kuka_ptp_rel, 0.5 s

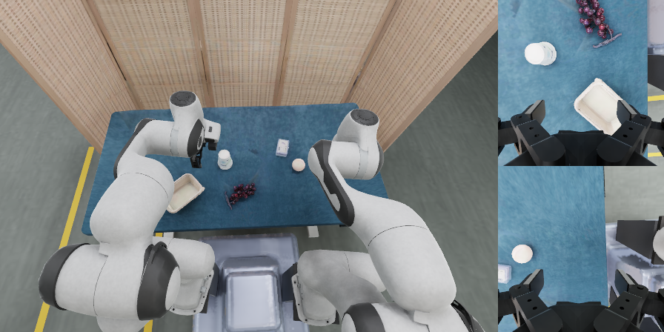R joints 0 -40 1 -154 0 113 44, 330 -246 303, -1 0 -100, -100 -3 1, 85. L joints -1 -30 -2 -150 -1 123 43, 386 232 284, 5 0 -100, -100 1 -5, 85. Camera -113 27 1138, 48 2 -88, 7 -100 2

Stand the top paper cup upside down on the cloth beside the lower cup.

L: PTP_REL {A1 -0.35, A2 10.79, A3 -1.44, A4 4.82, A5 0.38, A6 5.80, A7 -1.80}
